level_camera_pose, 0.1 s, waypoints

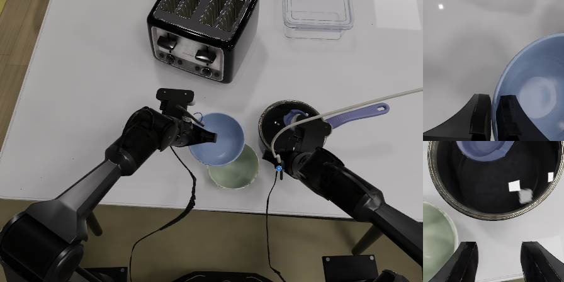R 176 759 282, 1 91 41, 96 11 -26, 34. L -58 757 352, 23 90 36, 96 -15 -23, 3. Camera 903, -1 91 40, 100 1 0
R544690320501591541596511474034 L485689338523590536596485477003

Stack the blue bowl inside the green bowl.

L485691339521591536597486478000
